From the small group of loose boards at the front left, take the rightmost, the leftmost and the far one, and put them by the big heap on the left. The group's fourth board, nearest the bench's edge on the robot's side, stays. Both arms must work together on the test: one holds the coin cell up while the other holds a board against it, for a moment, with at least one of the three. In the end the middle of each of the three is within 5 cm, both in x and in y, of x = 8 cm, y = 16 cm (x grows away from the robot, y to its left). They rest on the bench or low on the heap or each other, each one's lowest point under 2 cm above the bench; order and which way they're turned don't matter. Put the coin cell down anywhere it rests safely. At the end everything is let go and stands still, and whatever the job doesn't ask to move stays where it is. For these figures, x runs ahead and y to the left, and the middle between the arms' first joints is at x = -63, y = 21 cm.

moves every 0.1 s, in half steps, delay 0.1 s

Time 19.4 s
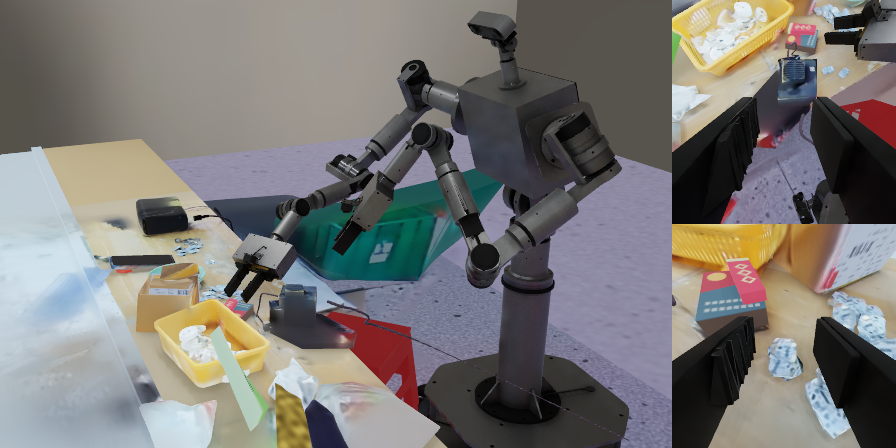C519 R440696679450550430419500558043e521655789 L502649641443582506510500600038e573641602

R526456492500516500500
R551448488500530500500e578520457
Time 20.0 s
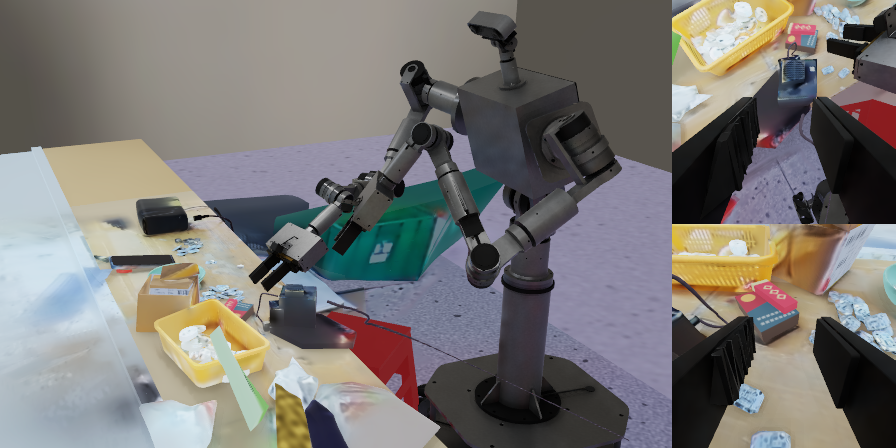C519 R456686676429551451443501582043e544656776 L502649641443582506510500600038e573641602

R536516487501516503500
R515520493e502496494
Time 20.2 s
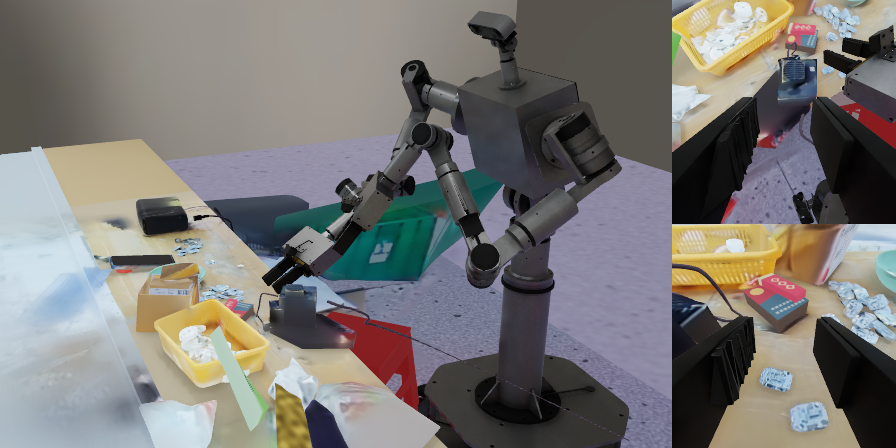C519 R462688674425550458452501588043e549654771 L502649641443582506510500600038e573641602

R502516501e495502502
R499512502
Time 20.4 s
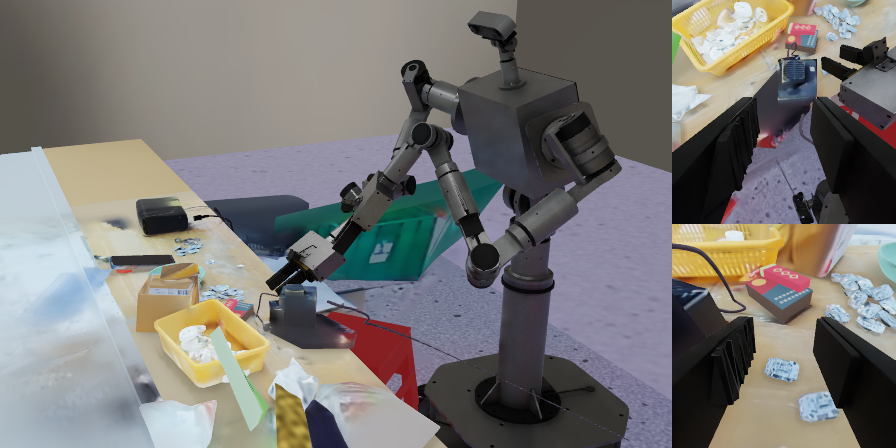C519 R463690674424551459453500588043e549654770 L502649641443582506510500600038e573641602

R500508500
R500504500
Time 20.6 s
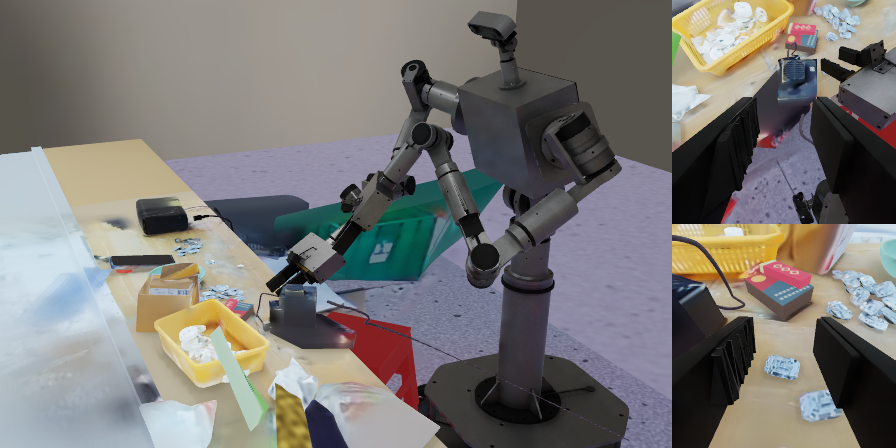C519 R463691674424551459453501588043e549654770 L502649641443582506510500600038e573641602

hold
hold
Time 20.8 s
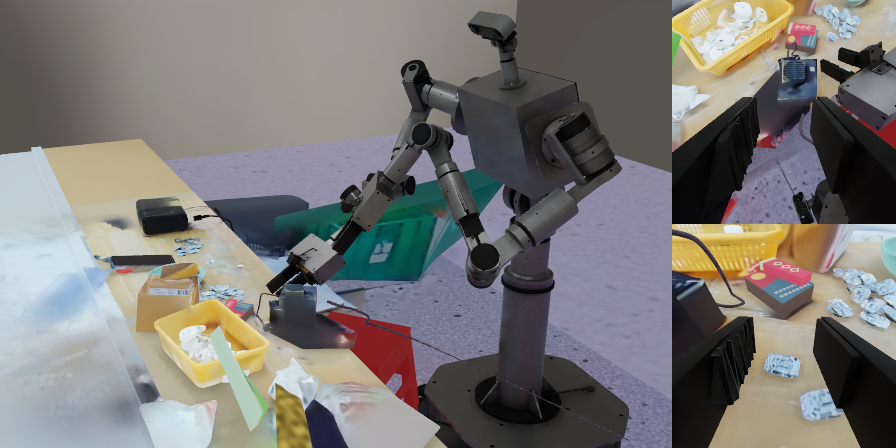C519 R464692674424551459453500588043e549654770 L502649641443582506510500600038e573641602

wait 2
R500512500
R501526498
R501524498
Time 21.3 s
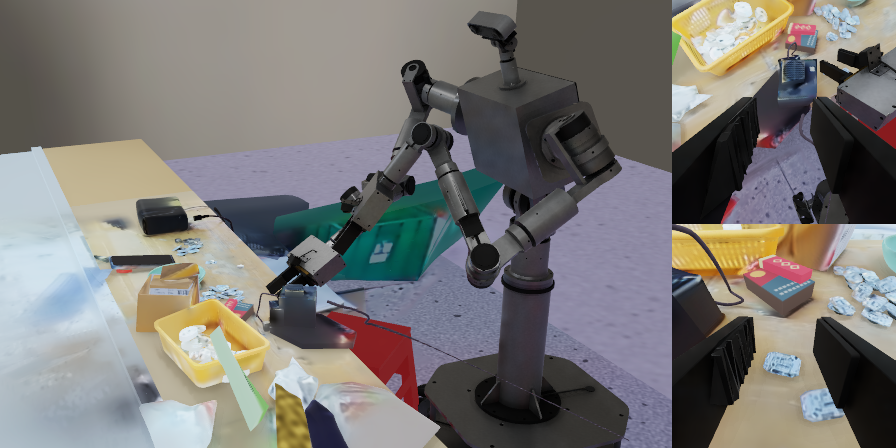C519 R463693674424550459453500588043e549654770 L502649641443582506510500600038e573641602

R500520500
R500514500
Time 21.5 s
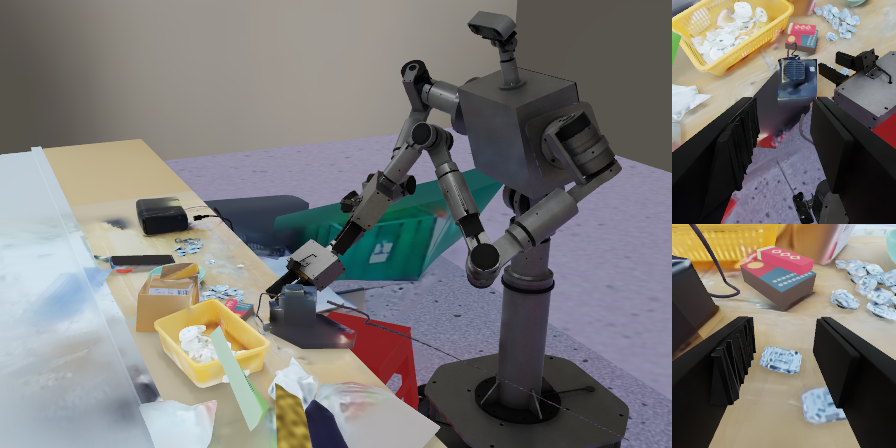C519 R463696674424550459453500588043e550653770 L502649641443582506510500600038e573641602

R500510500
R501506498
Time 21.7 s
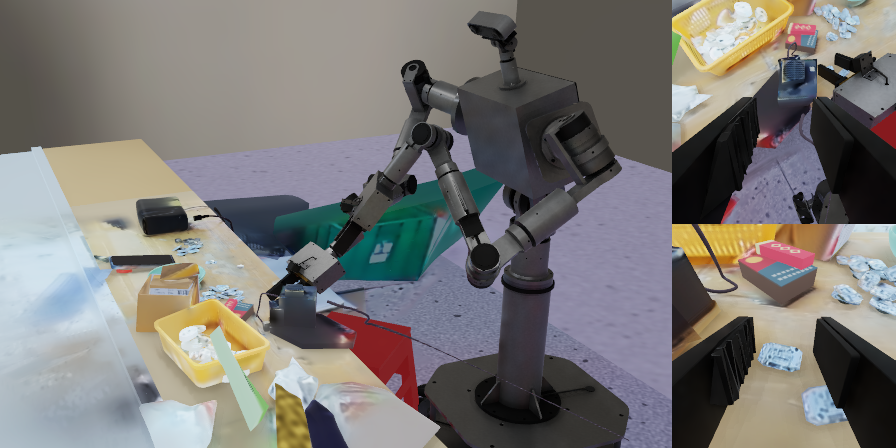C519 R463697674424550459453500588043e550653770 L502649641443582506510500600038e573641602

R503504499
hold
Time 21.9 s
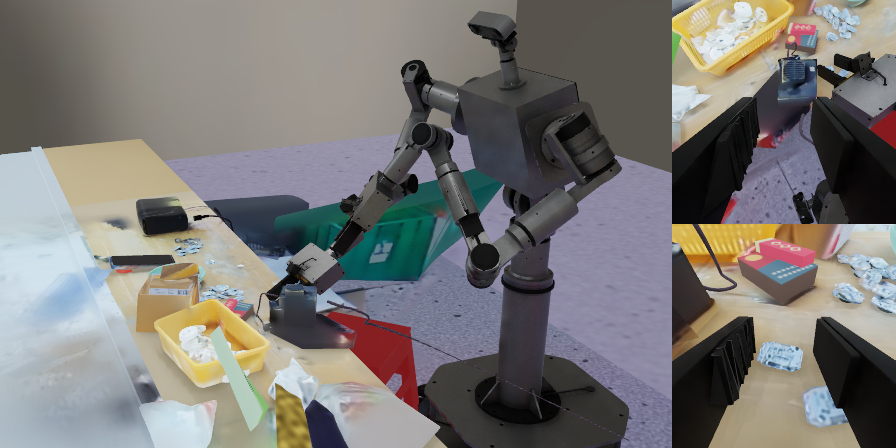C519 R463698673424550459453500588043e551652769 L502649641443582506510500600038e573641602

hold
hold
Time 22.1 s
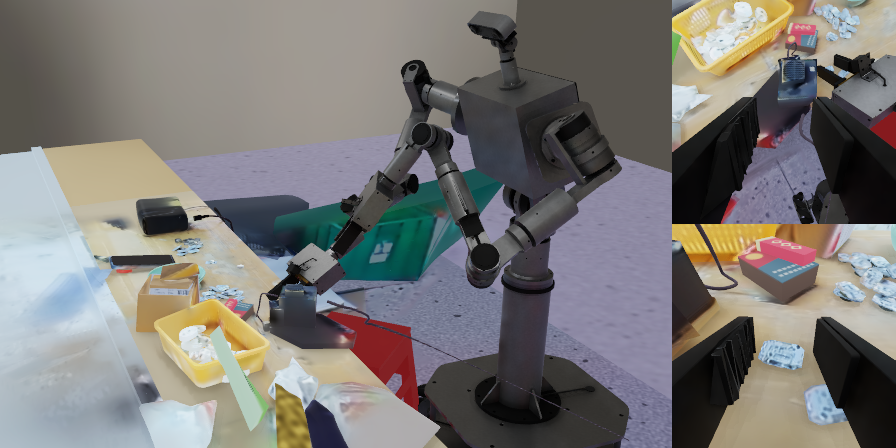C519 R463698673424550459453500588043e551652769 L502649641443582506510500600038e573641602

hold
R500500500500502500477
R498500499500502500477
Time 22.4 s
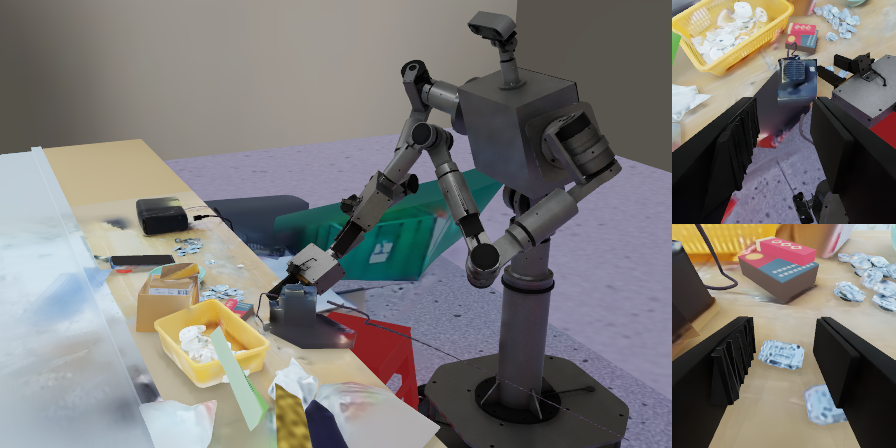C519 R463698673424550459453500588036e551652769 L502649641443582506510500600038e573641602

R500502500500500500493
R500500500500500500493
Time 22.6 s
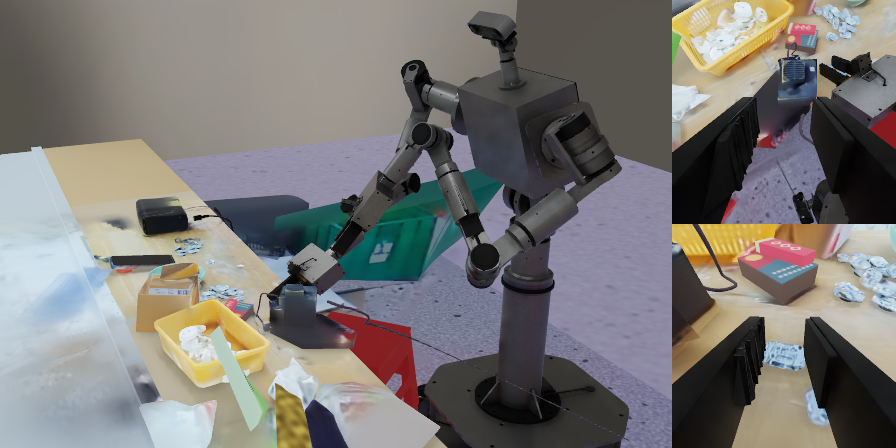C519 R463698673424550459453501588028e552652768 L502649641443582506510500600038e573641602

R500500500500500500493
R498480499
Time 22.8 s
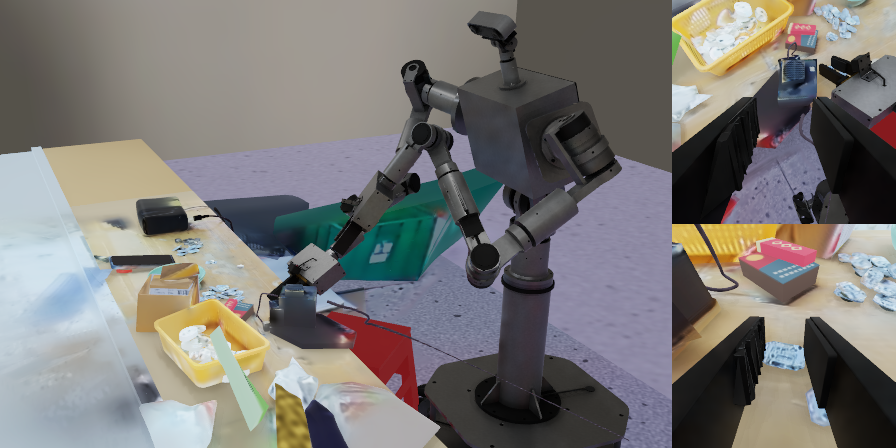C519 R463698673424550459453501588028e552652768 L502649641443582506510500600038e573641602

R497460501
R463452510500480500490
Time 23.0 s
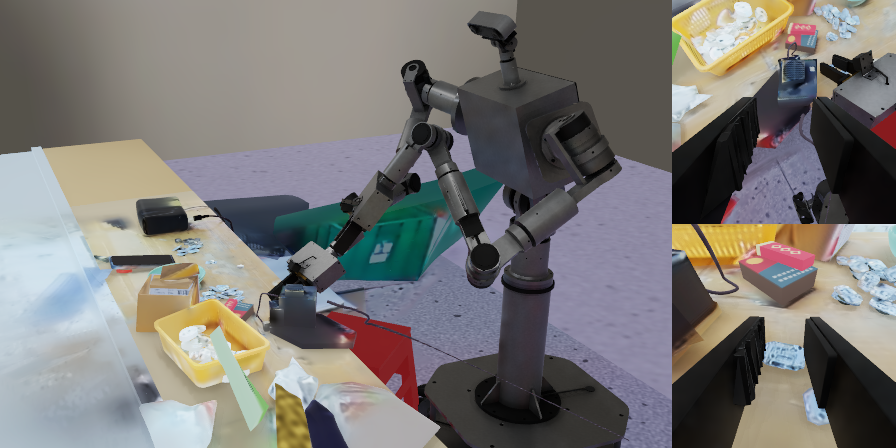C519 R463695673424550459453500588028e552652769 L502649641443582506510500600038e573641602

R428452519500460500490
R397472534498452499490e386532585
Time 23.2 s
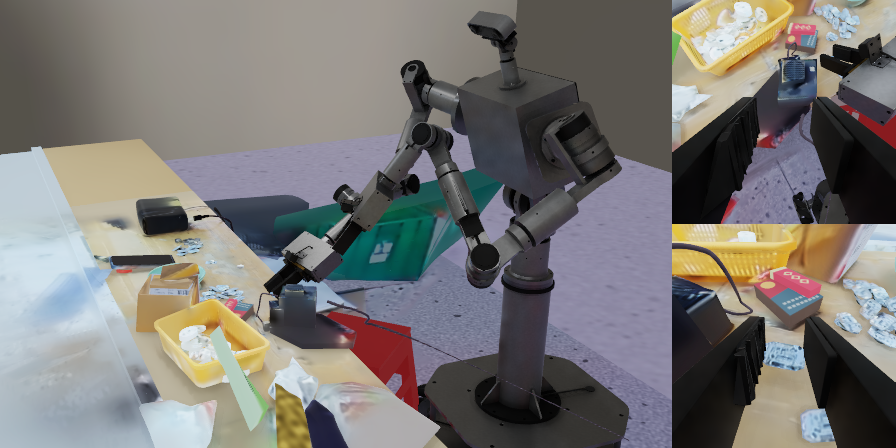C519 R460689672429550451443499582028e550654771 L502649641443582506510500600038e573641602

R385496538498446499490e345510599
R406514533497458501490e376494576
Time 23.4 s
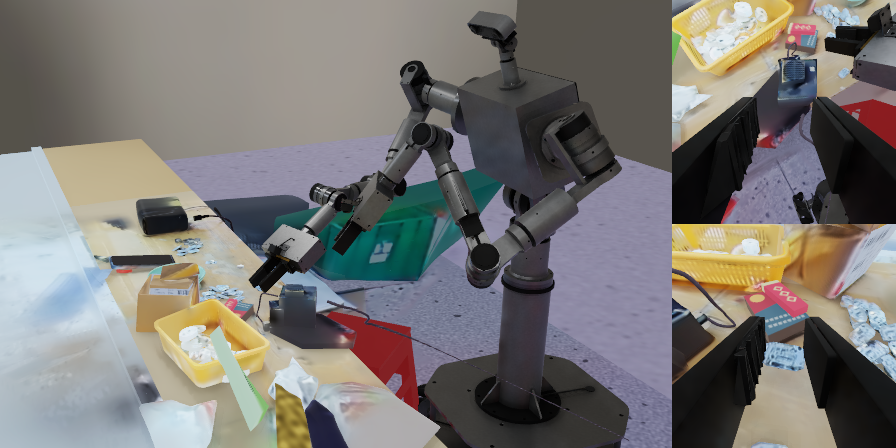C519 R452688675438551440430501572028e540656778 L502649641443582506510500600038e573641602

R419522533497470503504e410486553
R457524521498488499500e461490520
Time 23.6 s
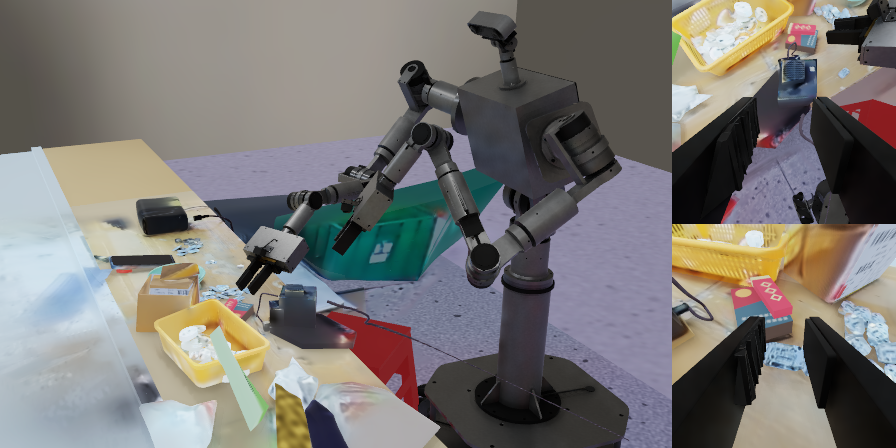C519 R443691678448550431420500561028e529656785 L502649641443582506510500600038e573641602

R487520508500500500490
R498512499
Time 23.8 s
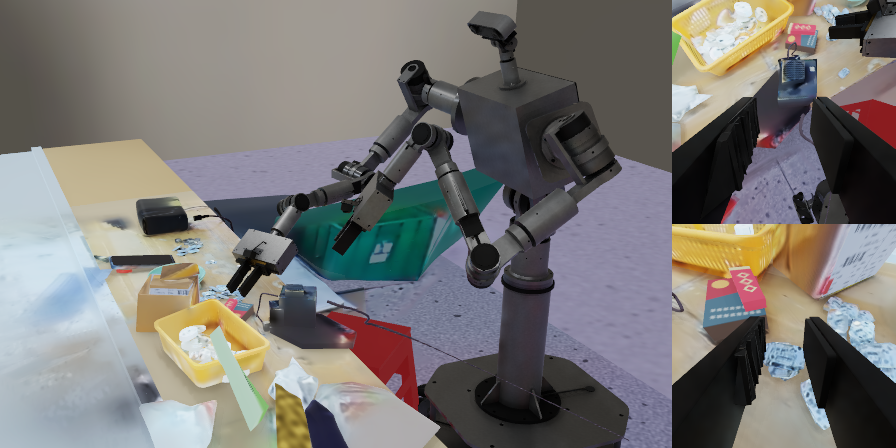C519 R440694680450550430419500558028e525655787 L502649641443582506510500600038e573641602

R497510501500502500504
R497504501
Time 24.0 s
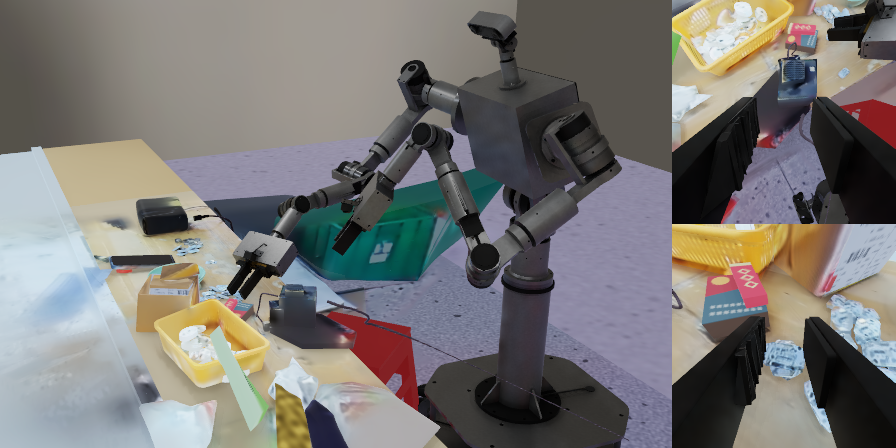C519 R440695680450550430419500558028e525655787 L502649641443582506510500600038e573641602

R498500499500500500490
hold
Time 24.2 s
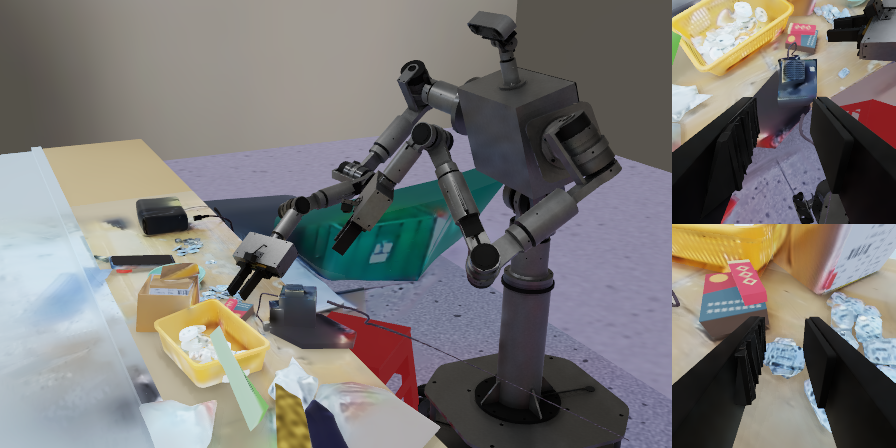C519 R440695679450550430419501558028e525655787 L502649641443582506510500600038e573641602

R497498501500502500504
hold
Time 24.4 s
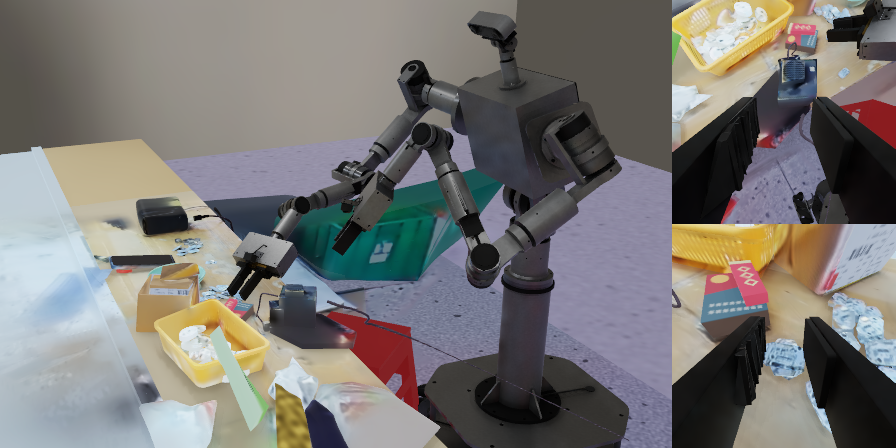C519 R440695679450550430419501558028e525655787 L502649641443582506510500600038e573641602

R497498501499500502490
hold
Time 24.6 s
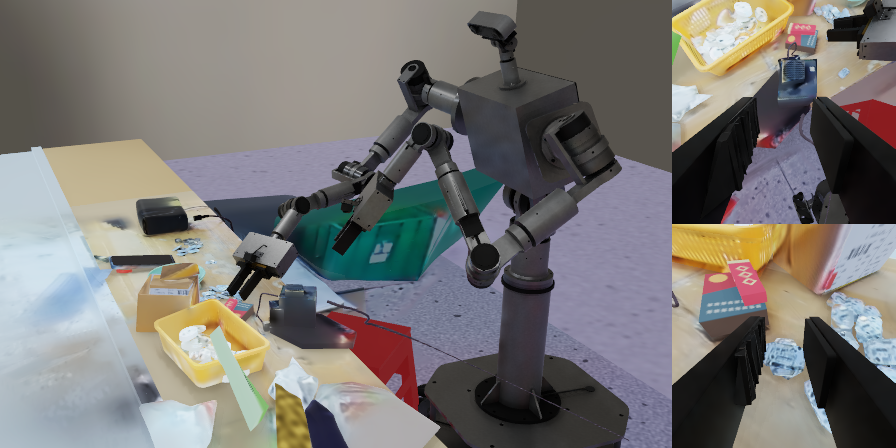C519 R440695679450550430419500558028e525655787 L502649641443582506510500600038e573641602

R499502502500500500504
R498500499
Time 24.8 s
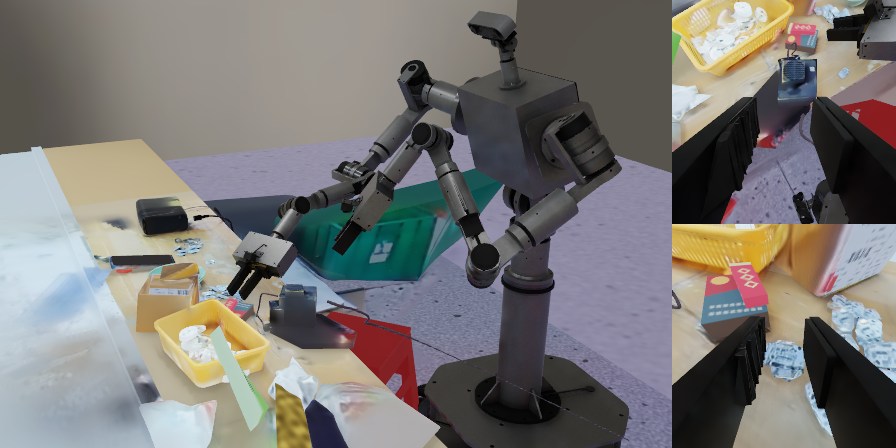C519 R440695679450550430419500558028e525655787 L502649641443582506510500600038e573641602

R498500499500500500490
hold
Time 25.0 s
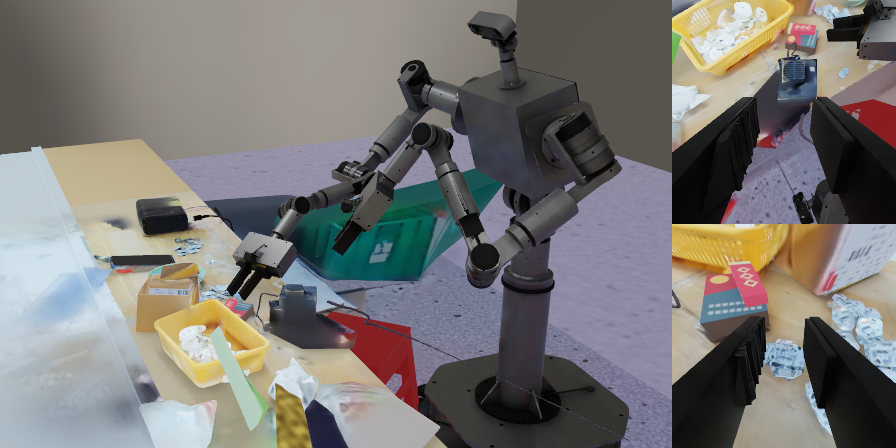C519 R440695679450550430419500558028e525655787 L502649641443582506510500600038e573641602

R500500500500500500504
R500498500500500500514
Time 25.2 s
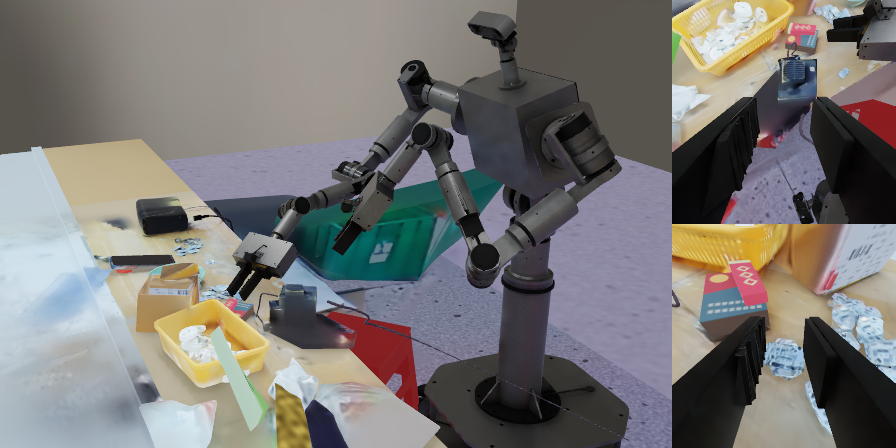C519 R440695679450550430419500558028e525655787 L502649641443582506510500600038e573641602

R500498500500500500513
R503480503
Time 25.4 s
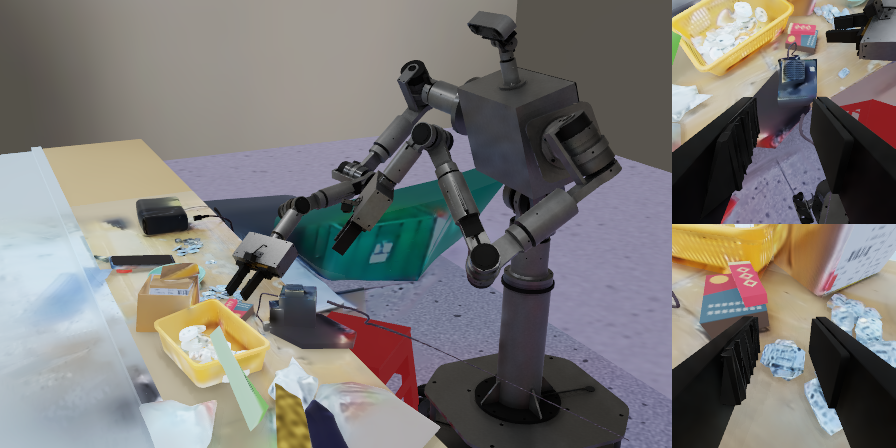C519 R440695679450550430419500558039e525655787 L502649641443582506510500600038e573641602

R504460506
R519440530
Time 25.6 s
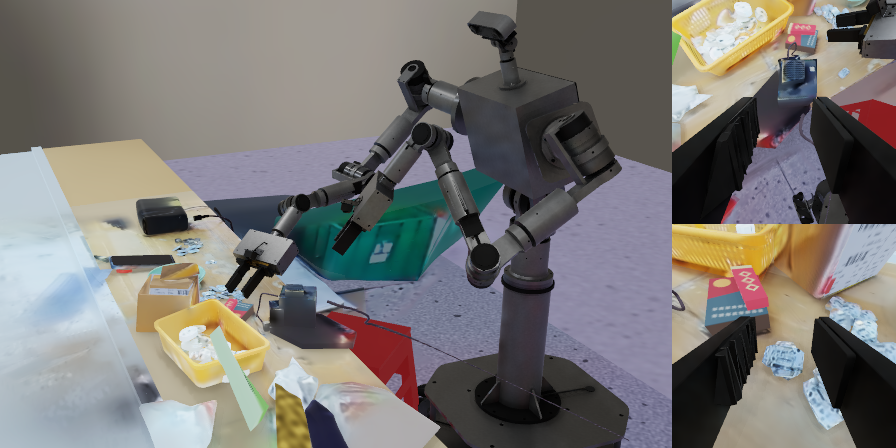C519 R440692680450550430419500558041e526656787 L502649641443582506510500600038e573641602

R533424556
R548434582
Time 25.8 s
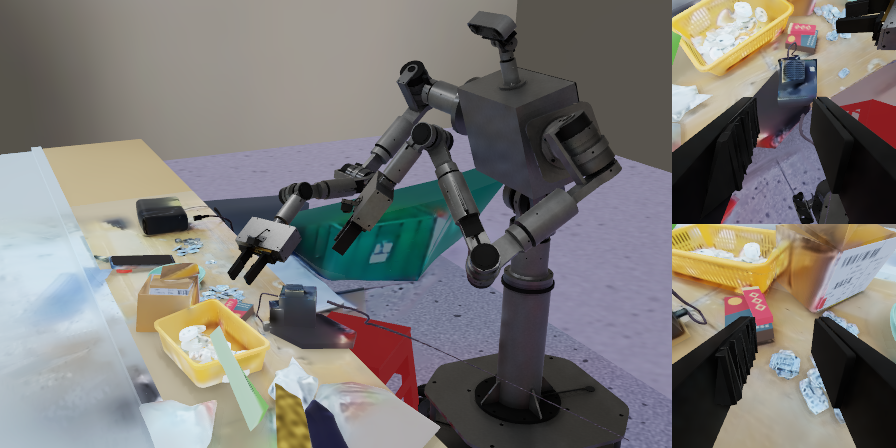C519 R443684683450550429418500558041e528658790 L502649641443582506510500600038e573641602

R558450601e558552558
R553470592e554542553
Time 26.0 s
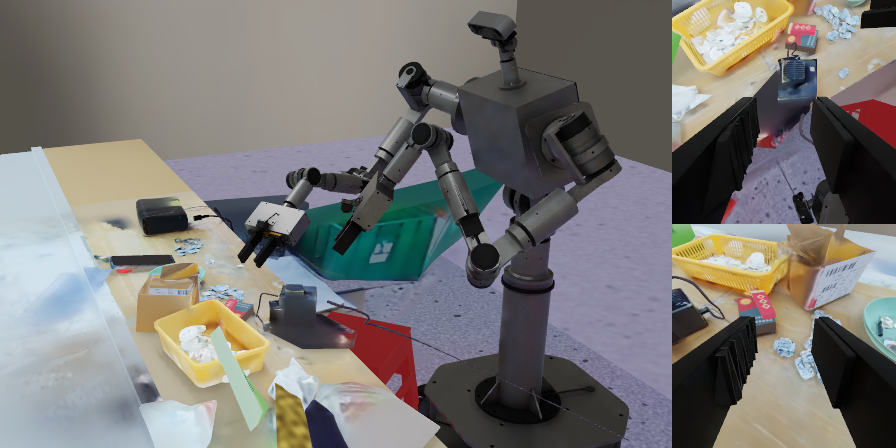C519 R449677693450550429418500558041e532663796 L502649641443582506510500600038e573641602

R546476582
R533486558
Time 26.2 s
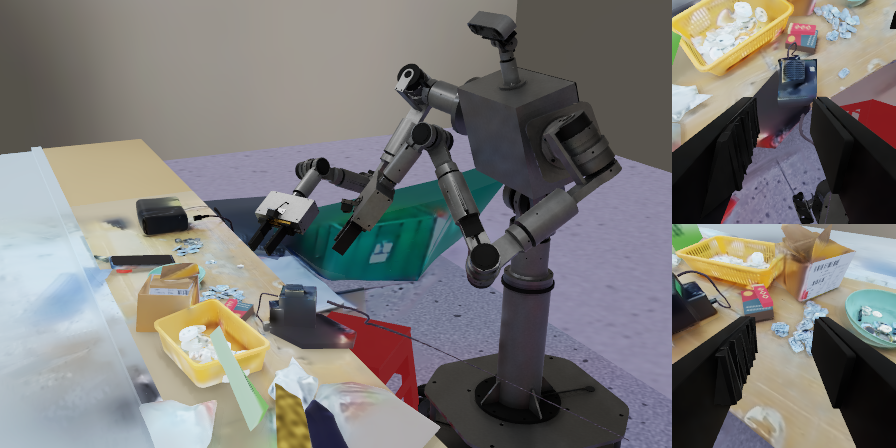C519 R455673702450550429418500558041e537668801 L502649641443582506510500600038e573641602

R519490536
R510496520
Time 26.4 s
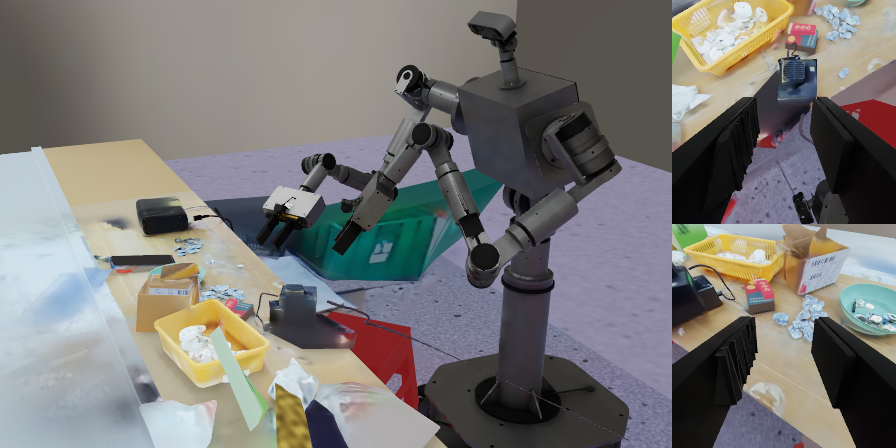C519 R458672707450550429418500558041e540670805 L502649641443582506510500600038e573641602

R500498506
R500500500
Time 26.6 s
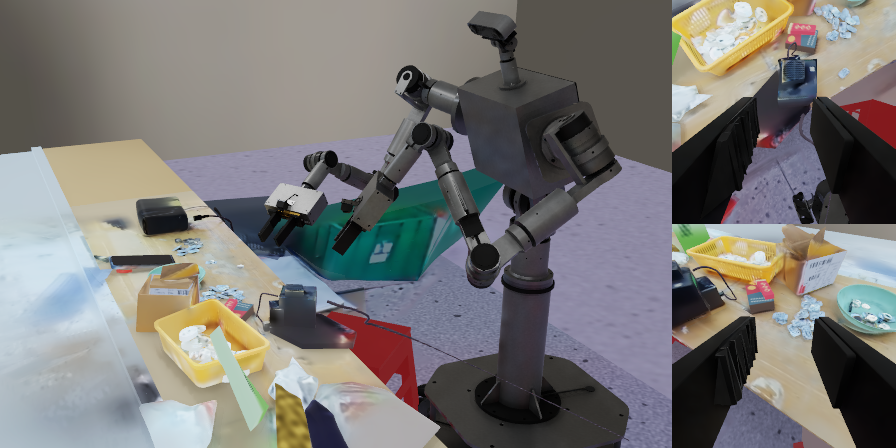C519 R459671709450549429418500558041e540670806 L502649641443582506510500600038e573641602

hold
hold
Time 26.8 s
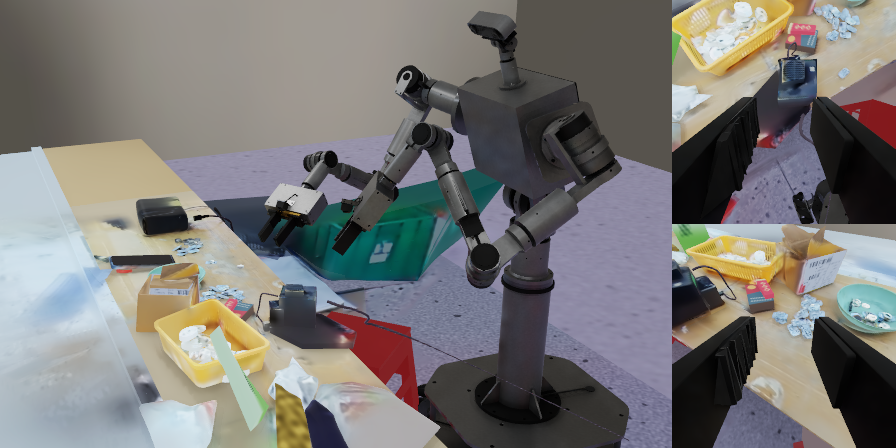C519 R459671709450549429418500558041e540670806 L502649641443582506510500600038e573641602

hold
hold
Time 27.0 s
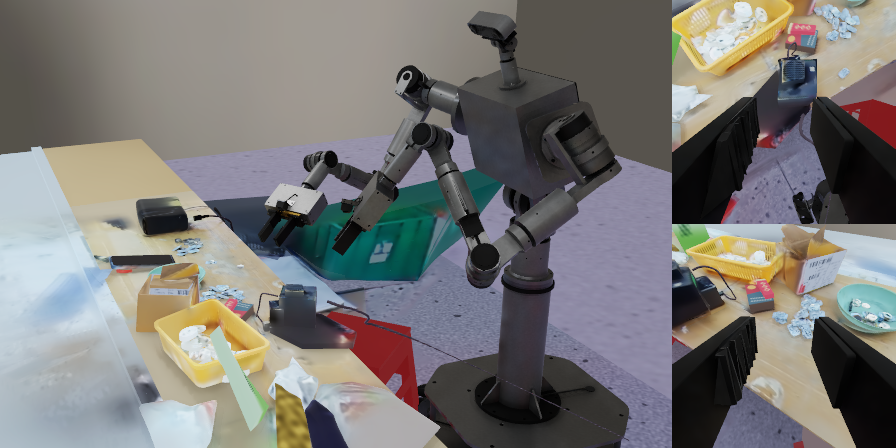C519 R458671709450549429418500558041e540670806 L502649641443582506510500600038e573641602

hold
hold
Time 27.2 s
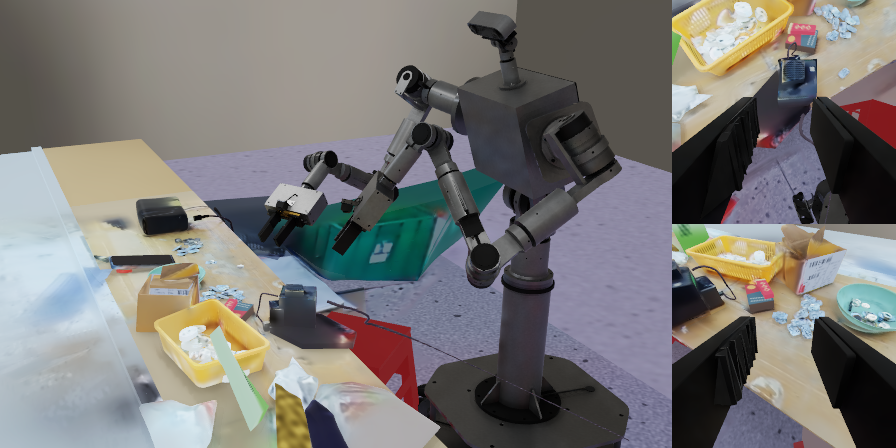C519 R458671709450549429418500558041e540670806 L502649641443582506510500600038e573641602

hold
hold
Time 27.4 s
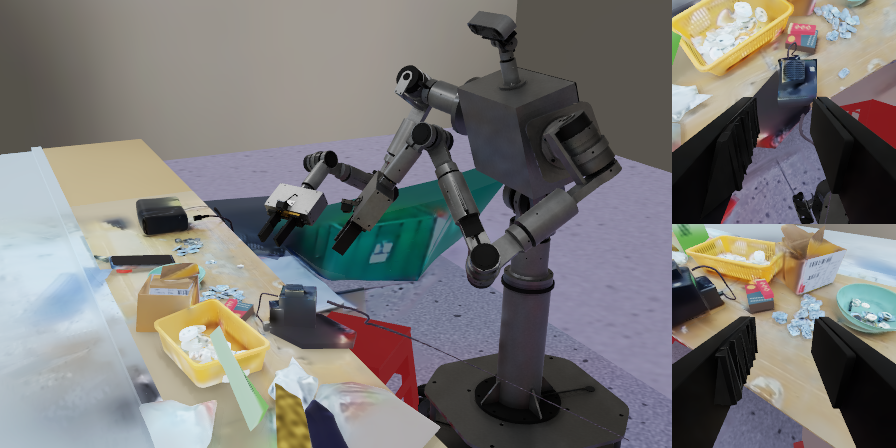C519 R458671709450549429419500558041e540670806 L502649641443582506510500600038e573641602

hold
hold
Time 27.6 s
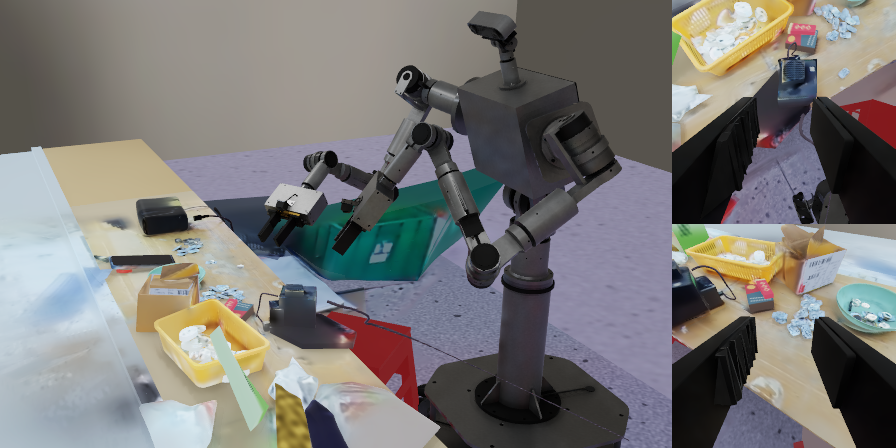C519 R458671709450550429419500558041e540670806 L502649641443582506510500600038e573641602

hold
hold
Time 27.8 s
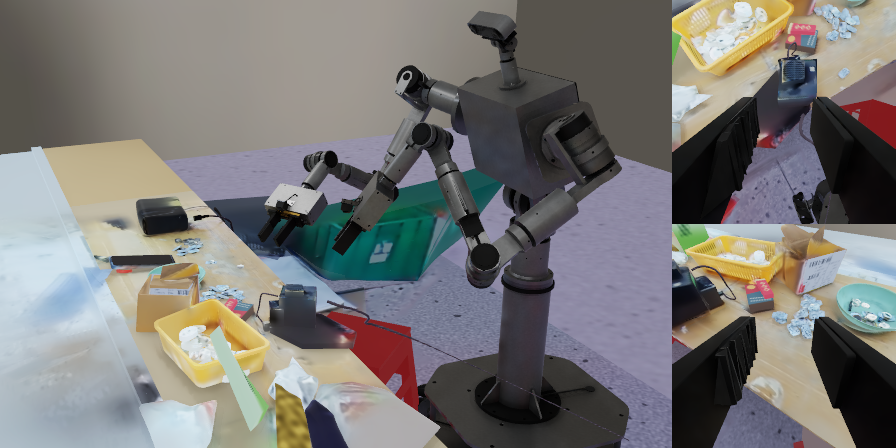C519 R458671709450550429419500558041e540670806 L502649641443582506510500600038e573641602

done
